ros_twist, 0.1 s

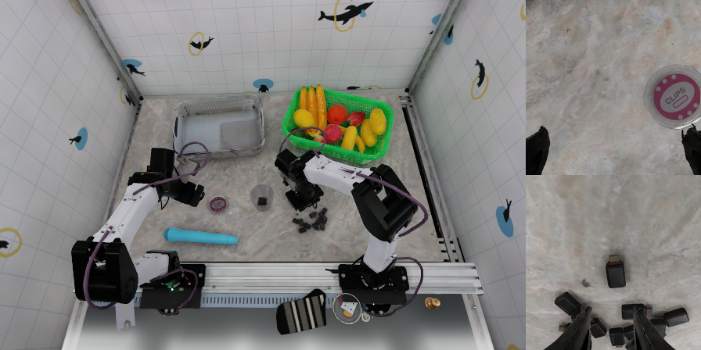R 220 -108 45, -5 -4 -100, 51 -86 1, 28. L 255 264 98, 37 -17 -91, -41 -91 0, 92. Camera -176 -29 971, 48 5 -87, 2 -100 -5

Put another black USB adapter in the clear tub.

right_twist: {linear: {x: 0.000, y: 0.005, z: 0.006}, angular: {x: 0.00, y: 0.00, z: 0.00}}
right_gripper: {position: 0.028}
left_twist: {linear: {x: 0.000, y: 0.000, z: 0.000}, angular: {x: 0.00, y: 0.00, z: 0.00}}
left_gripper: {position: 0.092}
